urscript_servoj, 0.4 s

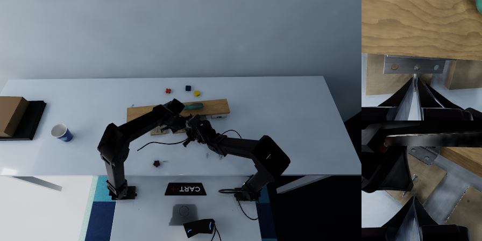R joints 41 93 39 19 -3 -2, 305 -12 21, 56 59 -58, 72 -70 -1, 1. L joints -41 106 77 -38 9 -58, 315 15 28, 19 -34 -92, 26 -89 38, 4. Camera -145 6 933, 49 1 -87, 1 -100 -1
servoj([0.7165, 1.6218, 0.6832, 0.3277, -0.0473, -0.0341]) # right
rq_move(253) # right
servoj([-0.7129, 1.8534, 1.3365, -0.6637, 0.1546, -1.0103]) # left
rq_move(244) # left

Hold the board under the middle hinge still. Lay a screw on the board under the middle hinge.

servoj([0.7184, 1.6235, 0.6910, 0.3024, -0.0423, -0.0293]) # right
rq_move(249) # right
servoj([-0.7112, 1.8541, 1.3364, -0.6637, 0.1580, -1.0024]) # left
rq_move(200) # left
